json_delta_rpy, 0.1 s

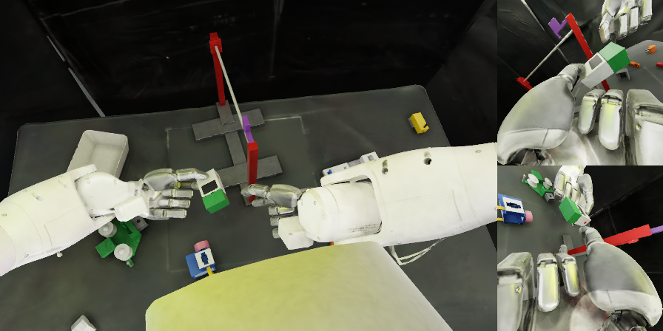R 373 -9 188, 31 88 -36, 14 33 93, 46, tips -54 -68 201, -50 -123 200, -27 -77 97, -7 -79 92, 11 -86 82. L 432 73 179, -12 -95 27, -16 -25 -95, 25, tips -47 76 195, -48 112 195, -27 78 98, -5 80 94, 13 86 84. Camera 171 32 800, 41 -7 -91, -17 -99 0

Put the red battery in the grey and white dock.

{"right": {"position": {"x": 5.3, "y": -42.2, "z": -29.5}, "rotation": {"roll": -6.4, "pitch": 0.7, "yaw": -4.3}, "grip": 0.50}, "left": {"grip": 0.00}}
